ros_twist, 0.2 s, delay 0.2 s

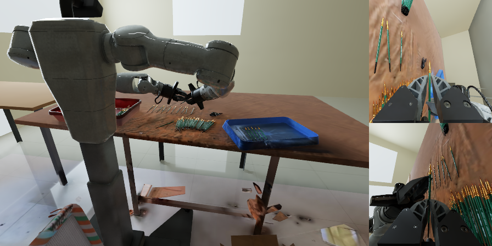R 352 -320 118, 56 69 -46, -13 -48 -87, 4. L 408 -320 120, 33 -87 -36, -10 -41 91, 6. Camera -618 -468 416, 90 14 -40, 16 -99 0

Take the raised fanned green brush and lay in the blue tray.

right_twist: {linear: {x: -0.069, y: -0.121, z: -0.017}, angular: {x: -0.48, y: 0.02, z: 0.14}}
right_gripper: {position: 0.000}
left_twist: {linear: {x: 0.006, y: 0.116, z: 0.022}, angular: {x: 0.00, y: 0.00, z: 0.00}}
left_gripper: {position: 0.047}
